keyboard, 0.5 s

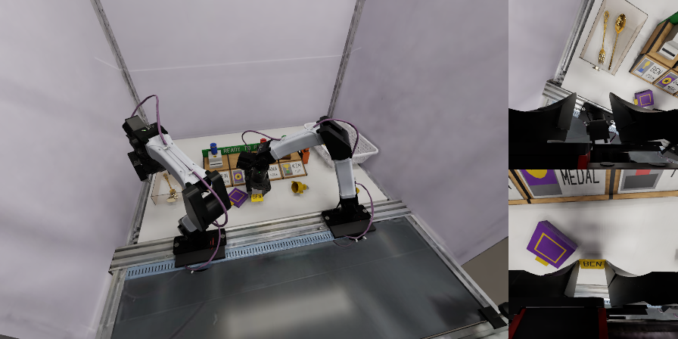R 10 713 617, -12 95 30, 98 7 17, 53. L -354 527 549, -36 81 46, 79 0 62, 70. Camera 756, 0 68 74, 100 0 0

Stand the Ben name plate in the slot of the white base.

R> a41 r27 w49 i30 q11 j4 x41 L> a1
